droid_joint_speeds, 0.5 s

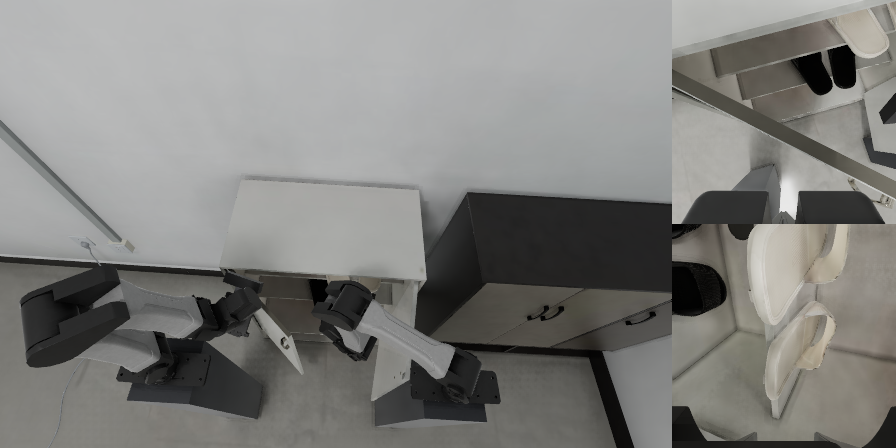R joints 63 175 58 61 64 -40, 269 -174 -190, 91 -20 -36, 36 -2 93, 48. L joints -56 84 14 2 -18 -37, 128 189 -32, 45 -13 -88, -28 -96 0, 0. Camera -112 -47 908, 52 1 -85, 5 -100 2

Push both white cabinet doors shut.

[0.00, 0.00, 0.01, 0.00, 0.01, 0.00, 0.35, 0.00, 0.00, 0.00, 0.00, 0.00, 0.00, 1.00]
